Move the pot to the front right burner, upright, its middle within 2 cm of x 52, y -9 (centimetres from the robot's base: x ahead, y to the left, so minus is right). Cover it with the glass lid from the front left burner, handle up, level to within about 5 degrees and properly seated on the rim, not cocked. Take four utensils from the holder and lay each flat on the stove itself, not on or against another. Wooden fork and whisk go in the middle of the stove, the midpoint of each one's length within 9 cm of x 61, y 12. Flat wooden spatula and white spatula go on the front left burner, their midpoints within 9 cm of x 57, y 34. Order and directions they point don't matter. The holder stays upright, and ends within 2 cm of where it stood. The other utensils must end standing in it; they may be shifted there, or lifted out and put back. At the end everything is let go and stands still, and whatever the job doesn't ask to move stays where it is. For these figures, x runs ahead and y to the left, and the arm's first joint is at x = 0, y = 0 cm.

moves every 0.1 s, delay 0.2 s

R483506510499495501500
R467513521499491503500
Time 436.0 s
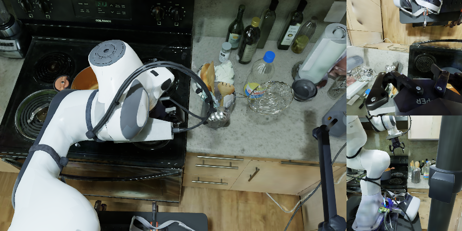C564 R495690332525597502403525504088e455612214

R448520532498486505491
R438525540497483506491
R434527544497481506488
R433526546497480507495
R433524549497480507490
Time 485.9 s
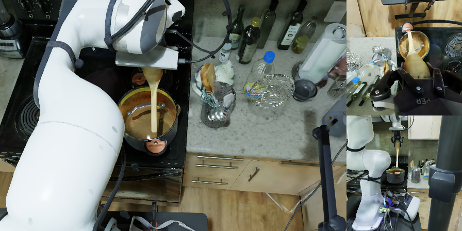C564 R485672367501600503400500508062e462607247

R419533501493495501490
R423537505492497502490
R433547515491498503490
R440556524489500504490
R452566535487502504490
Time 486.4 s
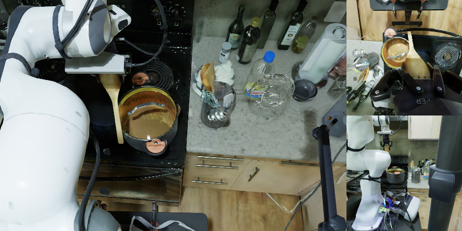C564 R455682365503600494400503502062e459607251

R459573547486504504490
R464577555485505505490
R466581560485506505490
R468580560485506505490
R469579558485505505490
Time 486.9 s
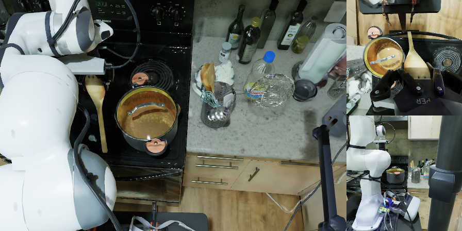C564 R440706372502597478400503504062e453613271

R475570554488504505490
R481563551492503505490
R488555549497503505490
R492549549502503506490
R494545549506502506490
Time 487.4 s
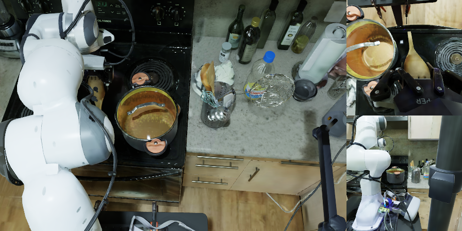C564 R434732388502593465400505507062e447630298

R494545552509502506490
R494549551511502505490
R494554550512501505490
R495559547513501505490
R496561544513501504490
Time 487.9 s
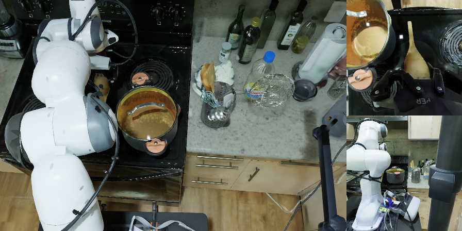C564 R435746401503596471400505508063e446642308

R497559538513501504490
R498556533512500504490
R498551527511500504490
R498547521510500503490
R499541516509500503490
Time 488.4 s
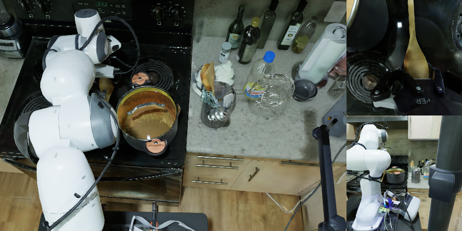C564 R434764413502599485400504508062e445650313

R499537512508500503490
R499527508505500503490
R499519505504500503490
R499513504503500503490
R499510504502500503490
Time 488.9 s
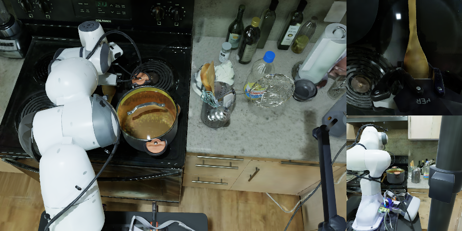C564 R434775417502600492400503508062e444655315

R499509503502500503490
R499509503502500503490
R499509503502500503490
R499509503502500503490
R499509503502500503490
R499509502501500503490
R499508502
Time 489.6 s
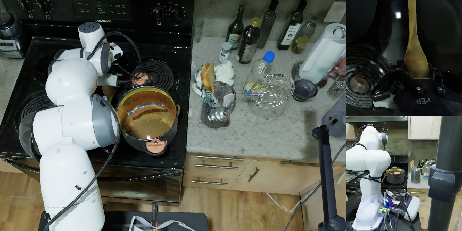C564 R434776417502600494400503508062e444655316

R499506501
R499504501
R499503501
R499503501
R499503501
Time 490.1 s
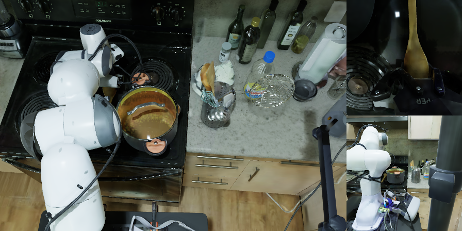C564 R434777418501600494400502509062e445656316

R499503501
R499502501
R499501501
hold
R499499502
R499499502
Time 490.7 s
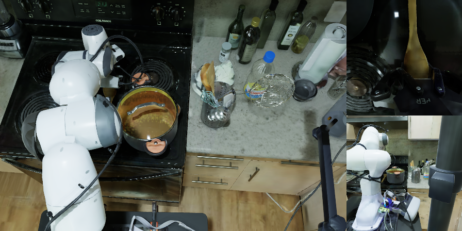C564 R434778417500600494400500508062e445656316

R499499502
R499499501
R499499501
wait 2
R499499501500501500518
R499499501500501500518
R500499501500501500518
R500499501500501500513
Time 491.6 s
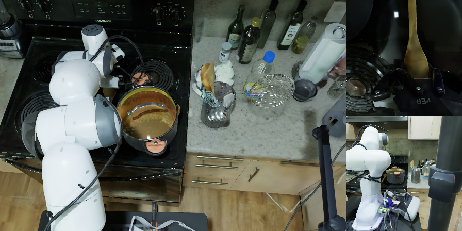C564 R434778417499600494400500508064e445656316

hold
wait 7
R500485500
R500469501
R501450497500500498500
R503435490500500497500
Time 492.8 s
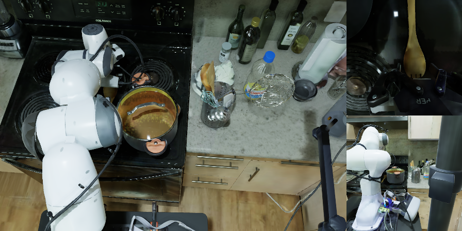C564 R434777419499600495400499508080e445655316

R507423475502500494500
R512418460503500490500
R516417445504500487500
R517418435504500485500
R523422432505500485500
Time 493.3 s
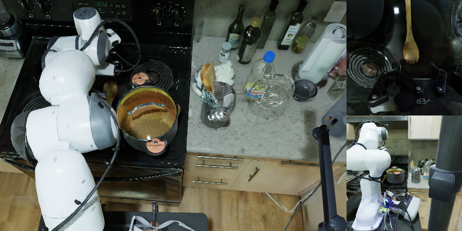C564 R434755420501600500400501509080e445644309

R528427433505499486500
R540437437505499487500
R549445441505499488500
R562457447505500488500
R569465452505499489500
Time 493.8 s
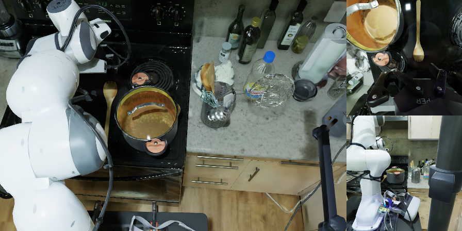C564 R442728405517598508402516509080e446623289

R576473458506499490500
R580478463506498491500
R582481465506498491500
R582483467505497491500
R580487468505496492500
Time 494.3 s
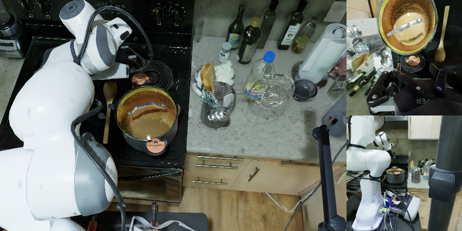C564 R469715395529595513405528512080e454613274

R579491469505495492500
R579498470505495491485
R578505470505495491485
R572513472505494491478
R566519475504494492487
